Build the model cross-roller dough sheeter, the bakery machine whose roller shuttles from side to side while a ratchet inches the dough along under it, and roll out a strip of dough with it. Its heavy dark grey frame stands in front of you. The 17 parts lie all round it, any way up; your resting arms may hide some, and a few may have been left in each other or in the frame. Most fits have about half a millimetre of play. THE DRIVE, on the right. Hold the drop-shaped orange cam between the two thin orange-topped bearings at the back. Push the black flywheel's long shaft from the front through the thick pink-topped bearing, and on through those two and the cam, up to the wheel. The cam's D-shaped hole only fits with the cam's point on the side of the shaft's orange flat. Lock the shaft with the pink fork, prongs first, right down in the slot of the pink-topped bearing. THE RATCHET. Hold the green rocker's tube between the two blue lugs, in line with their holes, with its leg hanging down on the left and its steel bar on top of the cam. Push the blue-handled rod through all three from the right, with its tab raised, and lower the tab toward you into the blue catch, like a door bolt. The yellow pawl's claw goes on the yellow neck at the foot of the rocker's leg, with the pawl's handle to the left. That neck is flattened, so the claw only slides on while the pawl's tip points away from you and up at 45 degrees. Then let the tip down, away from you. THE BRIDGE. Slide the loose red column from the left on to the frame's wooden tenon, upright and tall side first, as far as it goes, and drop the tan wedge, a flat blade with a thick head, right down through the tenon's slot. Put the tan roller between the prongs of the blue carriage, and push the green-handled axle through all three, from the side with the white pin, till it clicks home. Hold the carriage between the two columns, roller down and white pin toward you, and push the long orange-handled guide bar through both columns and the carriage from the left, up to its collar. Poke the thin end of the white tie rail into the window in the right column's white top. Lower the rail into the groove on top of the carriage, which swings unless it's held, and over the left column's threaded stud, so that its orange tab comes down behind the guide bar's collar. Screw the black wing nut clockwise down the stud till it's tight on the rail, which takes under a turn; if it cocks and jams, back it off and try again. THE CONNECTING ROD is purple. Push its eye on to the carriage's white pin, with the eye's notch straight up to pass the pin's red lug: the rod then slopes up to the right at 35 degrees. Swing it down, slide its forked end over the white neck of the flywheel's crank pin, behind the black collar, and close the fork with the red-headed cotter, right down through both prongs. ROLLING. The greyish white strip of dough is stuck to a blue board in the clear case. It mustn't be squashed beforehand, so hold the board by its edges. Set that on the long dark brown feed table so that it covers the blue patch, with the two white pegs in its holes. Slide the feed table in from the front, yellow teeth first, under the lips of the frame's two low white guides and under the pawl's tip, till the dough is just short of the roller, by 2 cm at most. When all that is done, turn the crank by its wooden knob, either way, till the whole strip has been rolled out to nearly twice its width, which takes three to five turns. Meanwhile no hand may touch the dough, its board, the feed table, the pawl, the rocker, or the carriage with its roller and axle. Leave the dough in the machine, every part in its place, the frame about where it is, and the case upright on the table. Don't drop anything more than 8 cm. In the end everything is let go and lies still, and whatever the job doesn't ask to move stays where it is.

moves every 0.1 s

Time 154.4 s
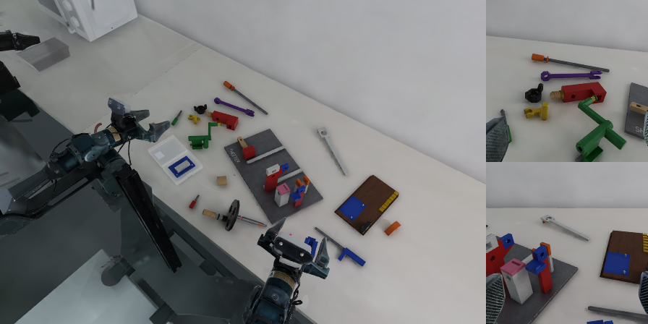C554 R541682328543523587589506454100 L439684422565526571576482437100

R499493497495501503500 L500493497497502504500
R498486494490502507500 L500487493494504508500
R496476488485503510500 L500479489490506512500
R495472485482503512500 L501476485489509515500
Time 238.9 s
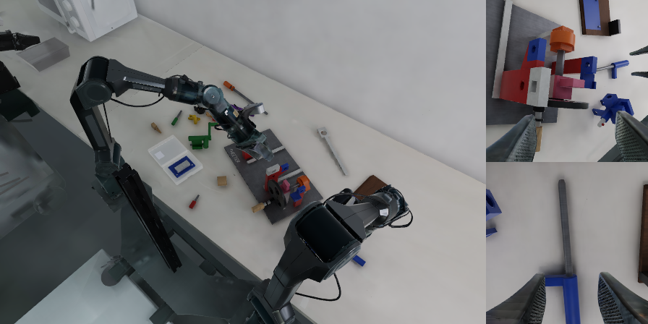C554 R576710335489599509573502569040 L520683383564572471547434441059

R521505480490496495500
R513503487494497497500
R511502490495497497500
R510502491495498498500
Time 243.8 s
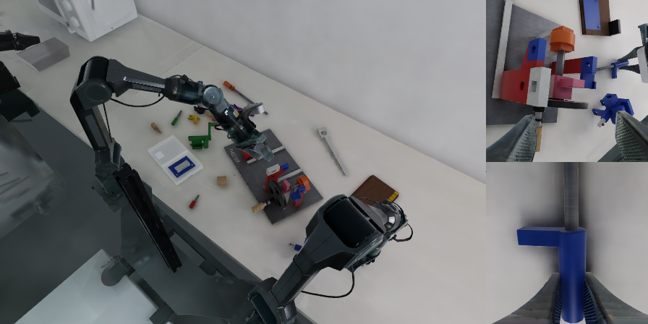C554 R585727325495600492569509572017 L520682383564571471547434441053

R500478500 L489479518499498494471
R495465508502500500490 L481466528499497490483
R491454517505500499490 L475459532498497488500
R481448529510501500490 L471457534498497486500
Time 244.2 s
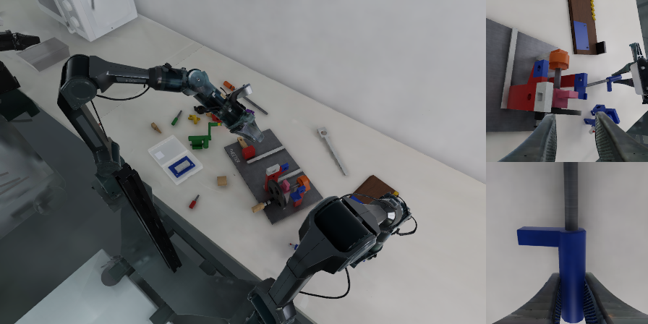C554 R584718327495600493569508572017 L514671393573563474542428444030

R472446538513501501490 L471456534498498486500
R469453538514501501490 L476465526499499488500
R469460534514501501490 L482473517500500491500
R471465531513500502490 L485479511500501493500
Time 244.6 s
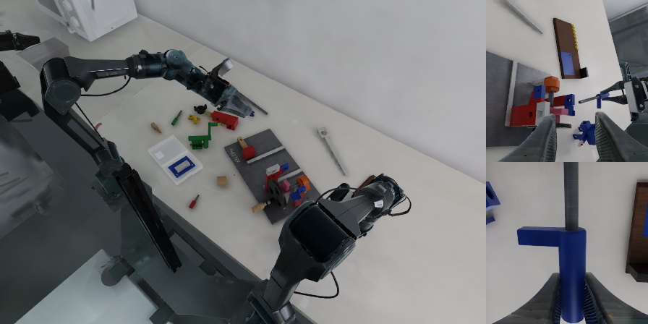C554 R575705338495600507570499571017 L507659404582552478534423446030

R479474522510500502490 L490487505500502496500
R477476521510500502490 L494493500499502498500
R475474524511500502490 L497498498
R471471528513500502490 L498499497
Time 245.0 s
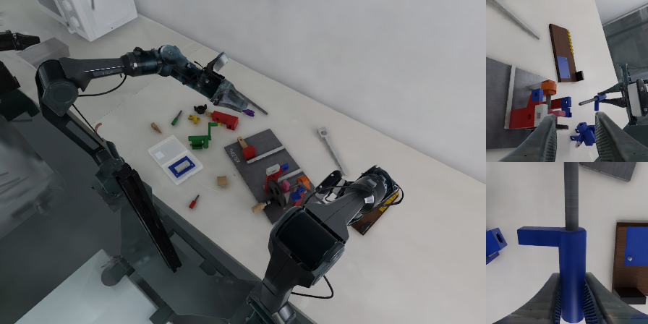C554 R568698345493598517570493571017 L506657406584550478532422446030

R476477522511500502490 L499499496
R476478523512500503490 L499500495
R473478525513500503490 L499500497
R470475530515500503490 L500500498
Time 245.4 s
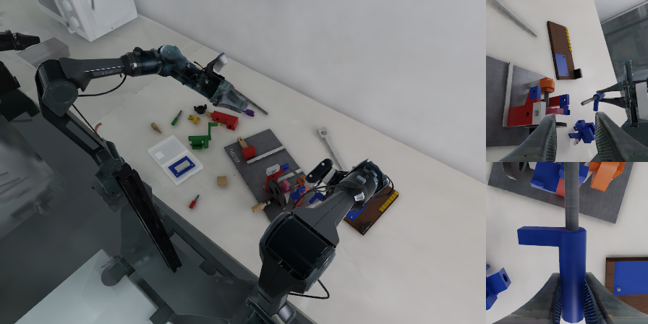C554 R560692352489596528571488570017 L505657405584550477532422446030

R477479524512500502490
R479480528514501502490
R479481532515502501490
R476479538517502501490
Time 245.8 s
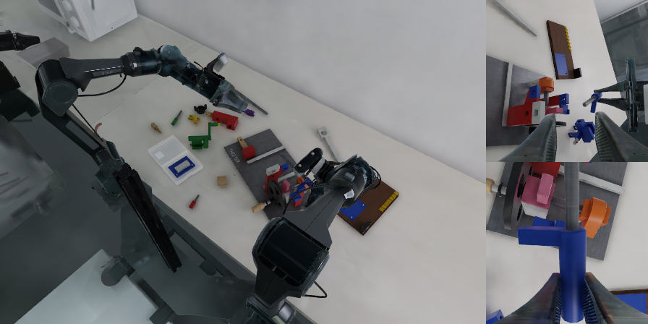C554 R553688361487591539571481567017 L505657405584550477532422446030

R482482530514502501490
R482482531514502500490
R481482534515502500490
R478481540517502499490
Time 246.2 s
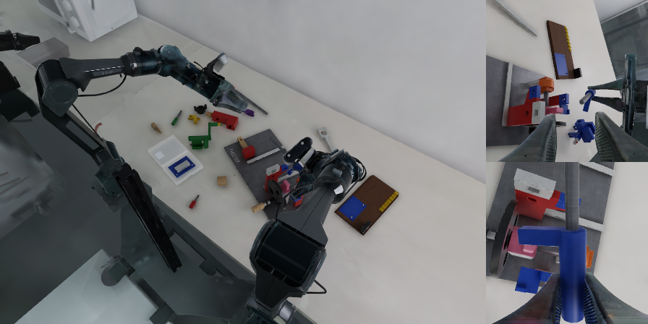C554 R546685371487585551572473564017 L505657405584550477532422446030

R484483531514502499490
R482483530513502499490
R480483530512501500490
R479482531512501500490
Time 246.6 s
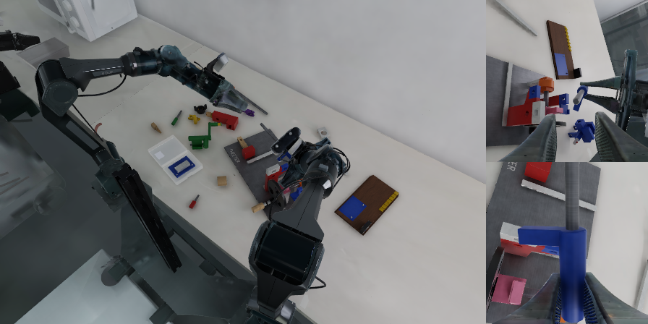C554 R540682380488579560572465560017 L505657405584550477532422446030

R481484528511501500490
R489487520509501500490
R491487517508501499490
R491488515507501499490
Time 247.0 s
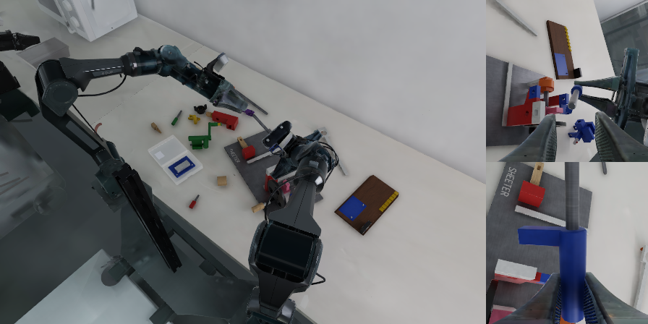C554 R535680386488575566572461557017 L505657405584550477532422446030

R490488514506500499490
R491489513506500500490
R493490512505500500490
R494489512506501500490
